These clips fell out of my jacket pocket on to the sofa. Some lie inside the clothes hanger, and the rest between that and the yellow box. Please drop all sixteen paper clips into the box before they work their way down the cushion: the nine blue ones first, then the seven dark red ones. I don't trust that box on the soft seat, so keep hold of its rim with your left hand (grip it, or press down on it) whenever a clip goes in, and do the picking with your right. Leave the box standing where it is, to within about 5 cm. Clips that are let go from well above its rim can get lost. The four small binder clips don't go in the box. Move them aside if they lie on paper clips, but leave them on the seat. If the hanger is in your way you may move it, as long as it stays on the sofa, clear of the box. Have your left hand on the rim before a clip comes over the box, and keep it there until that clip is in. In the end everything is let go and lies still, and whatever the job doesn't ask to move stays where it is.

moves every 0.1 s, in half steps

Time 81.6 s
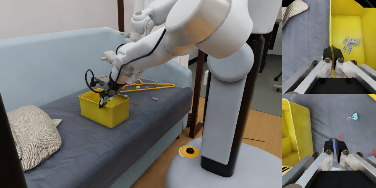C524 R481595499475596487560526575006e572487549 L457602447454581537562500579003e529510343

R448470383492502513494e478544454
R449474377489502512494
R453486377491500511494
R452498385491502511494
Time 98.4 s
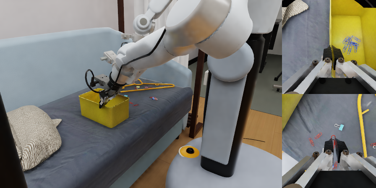C524 R485599510478597492499508600006e559462546 L457602447454581537562500579003e529510343

R445454375494490519494e491520487
R444452373492490520494e495534489
R449464367490490517494
R449470367493490517494
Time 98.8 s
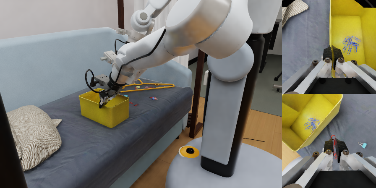C524 R474590486466593486491511599006e557467542 L457602447454581537562500579003e529510343

R452492375494490516494e485566461
R459514385494490516494e495588462
R473548419492494513494
R479566449492494513494
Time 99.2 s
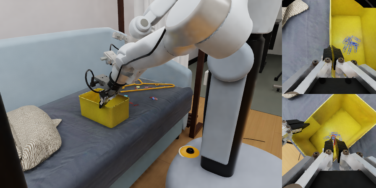C524 R465594466456587480482514598006e555480535 L457602447454581537562500579003e529510343

R486562483496496508494e518574477
R495552496499498503494e524568486
R498526497496502501514
R502510499497502499512
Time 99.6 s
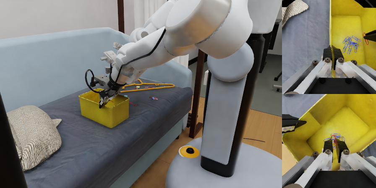C524 R464602465454586478480514597012e557489532 L457602447454581537562500579003e529510343

R498500501500502500509
Re507512500
Re507512500
hold
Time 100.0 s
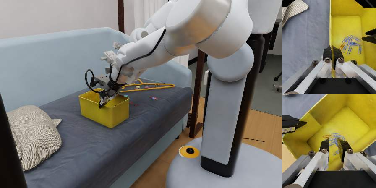C524 R464602464454586478481515597017e558491532 L457602447454581537562500579003e529510343

hold
hold
hold
hold
hold
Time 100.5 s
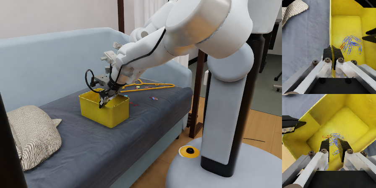C524 R464602465454586478481514597017e558490532 L457602447454581537562500579003e529510343

R503486501502498499500
R507472503503496498500
R526446521507490493500
R546432539513486486500e514448551
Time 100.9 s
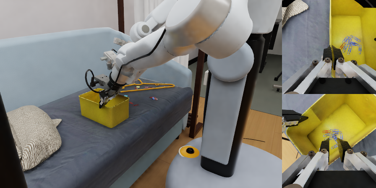C524 R468598466458588479478512597017e558487535 L457602447454581537562500579003e529510343

R563470563513484486500e526460555
R577514573511484488500
R590564581516484484500
R586582574516484481500
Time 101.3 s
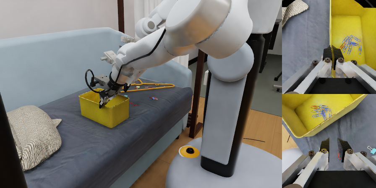C524 R484601482470594485467504594017e564481544 L457602447454581537562500579003e529510343

R577584561515484483500
R567580558514486485500
R549558539509492489500e490496492
R532538524505496494500e486490490
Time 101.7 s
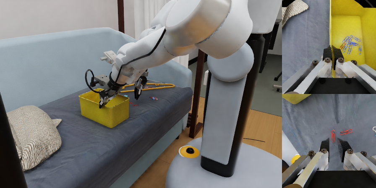C524 R496615492480598491460500592017e564482544 L457602447454581537562500579003e529510343

R510514510
R503502505
hold
hold
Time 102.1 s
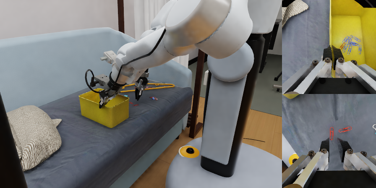C524 R496616493480598492459499591017e562481543 L457602447454581537562500579003e529510343

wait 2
R493516493499498498500
R486534490
R488536496
R497528499
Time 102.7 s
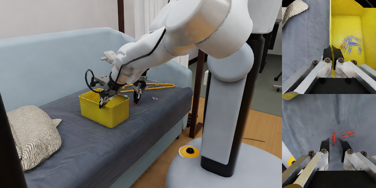C524 R494620492481598491458500591017e561484540 L457602447454581537562500579003e529510343

R500518500
R500514500
R500512500
R500510500
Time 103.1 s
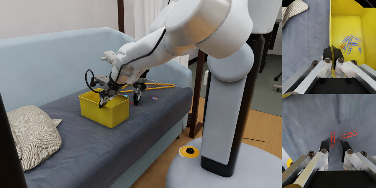C524 R494622492481598491458500591017e560485538 L457602447454581537562500579003e529510343

R500506500500498500483
R502504499500498500483
R503504501502500499491
R500502500502500499494
